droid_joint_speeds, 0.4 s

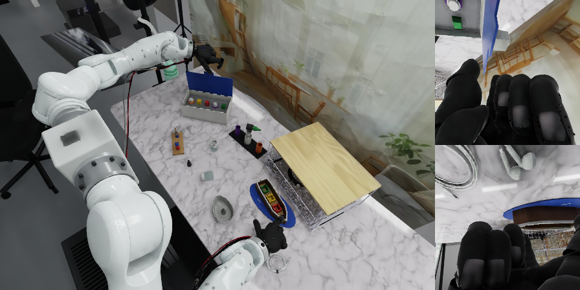R joints -124 -48 88 -106 -43 14 -5, 367 -328 64, 40 59 -70, -84 53 -3, 72, tips -26 -101 196, -2 -183 206, 11 -119 114, 15 -111 103, 21 -115 96. L joints 38 -36 -44 -65 43 -27 -11, 633 357 267, 17 -26 -95, 98 -8 20, 31, tips -30 135 201, -22 165 201, -11 118 119, -7 114 105, 2 117 92. Camera 42 -428 964, 37 47 -80, 79 -61 0

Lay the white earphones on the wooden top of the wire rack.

[-0.34, -0.23, 0.21, 0.02, 0.21, -0.22, -0.38, 0.20, 0.000, 0.000, 0.000, 0.000, 0.000, 0.000, 0.000, 0.000, 0.000, 0.000, 0.000, 0.000, 0.000, 0.000, 0.000, 0.32, 0.07, -0.13, -0.41, -0.33, 0.66, -0.10, 0.63, 0.000, 0.000, 0.000, 0.000, 0.000, 0.000, 0.000, 0.000, 0.000, 0.000, 0.000, 0.000, 0.000, 0.000, 0.000]
